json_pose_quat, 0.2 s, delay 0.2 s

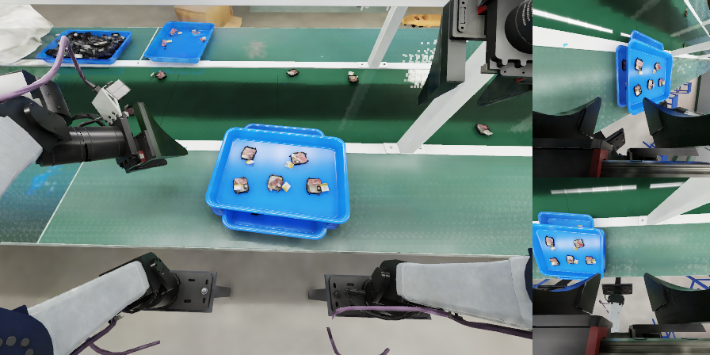R 269 -275 314, 48 0 -88, -3 -100 -2, 87. L 258 226 161, 59 -54 -60, -11 -79 60, 86. Camera -2 4 525, 49 2 -87, 3 -100 -1
{"right": {"position": [0.269, -0.275, 0.314], "rotation": [0.005, -0.969, 0.017, -0.248], "gripper": 0.087}, "left": {"position": [0.258, 0.226, 0.161], "rotation": [0.319, 0.893, 0.053, 0.314], "gripper": 0.086}}

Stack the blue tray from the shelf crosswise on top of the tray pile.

{"left": {"position": [0.256, 0.231, 0.158], "rotation": [0.305, 0.900, 0.054, 0.307], "gripper": 0.087}}
